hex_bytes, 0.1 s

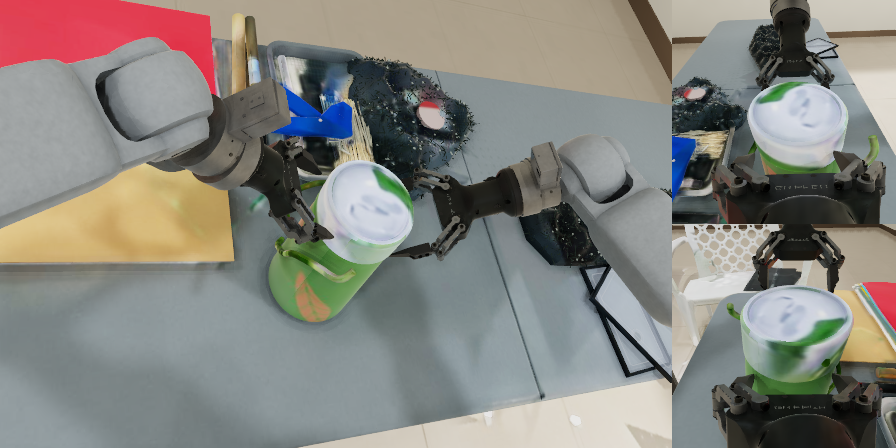R 341 622 372, -80 57 -17, -20 0 98, 92. L 237 584 363, 80 58 16, 19 0 -98, 93. Camera 811, 35 81 47, 92 -40 0

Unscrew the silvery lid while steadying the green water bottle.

7FD7F780380080080027A7F58277F68CC8017691E4
